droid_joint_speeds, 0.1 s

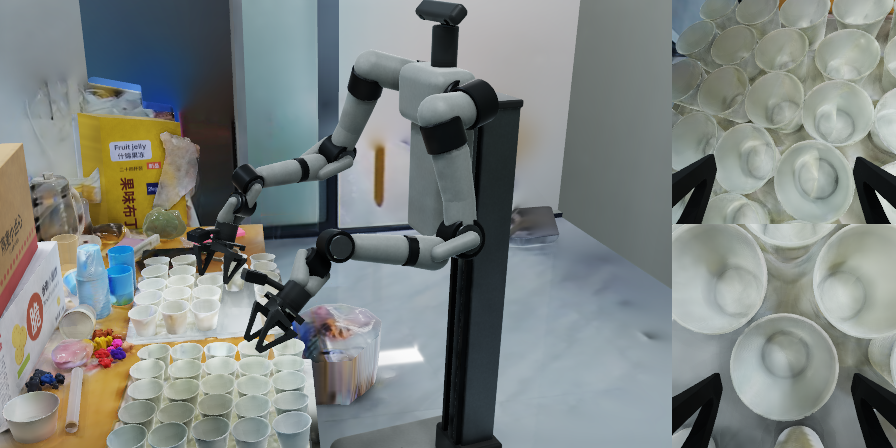R joints -11 24 -21 -98 3 65 -25, 556 -156 72, 35 22 -91, 54 -84 0, 83. L joints 12 17 3 -117 -1 53 -1, 565 293 123, 75 17 -64, 2 -97 -24, 87. Torso joints 680. Base. Camera 865 1554 832, -32 -88 -34, -94 35 0

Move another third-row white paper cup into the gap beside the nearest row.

[-0.13, -0.18, -0.02, 0.28, -0.09, -0.10, 0.00, 0.07, 0.00, 0.00, 0.00, 0.00, 0.00, 0.00, 0.00, 0.02, 0.000, 0.000, 0.000, 0.00]
